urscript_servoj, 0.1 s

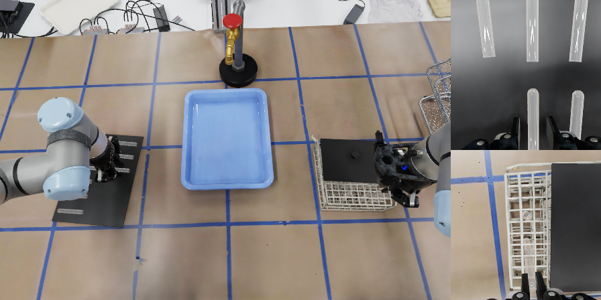R joints 67 -104 134 -120 -89 -110, 366 -380 136, 0 0 -100, 100 -6 0, 10. L joints -81 -106 -125 -38 90 -75, 479 319 18, 0 0 -100, 99 -10 0, 31. Camera 176 -17 806, 41 2 -91, -2 -100 -3
servoj([1.1718, -1.8158, 2.3322, -2.1006, -1.5520, -1.9140]) # right
rq_move(225) # right
servoj([-1.4081, -1.8542, -2.1899, -0.6575, 1.5749, -1.3045]) # left
rq_move(166) # left

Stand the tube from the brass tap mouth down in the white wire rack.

servoj([1.1725, -1.7971, 2.3505, -2.1374, -1.5528, -1.9135]) # right
rq_move(255) # right
rq_move(167) # left
